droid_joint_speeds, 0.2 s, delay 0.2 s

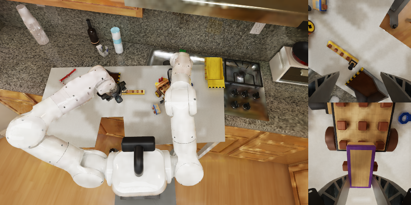R joints -130 98 78 -76 108 42 70, 424 -255 129, -19 -14 -97, 62 -79 0, 31. L joints -68 -50 46 -110 -31 -6 -69, 418 138 225, 33 -5 -94, -52 83 -22, 66. Camera -117 -39 1085, 48 -3 -88, -3 -100 2

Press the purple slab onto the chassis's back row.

[-0.01, -0.02, -0.01, 0.01, -0.01, -0.01, -0.01, 1.00, 0.00, 0.00, 0.00, 0.00, 0.00, 0.00, 0.00, 0.22]
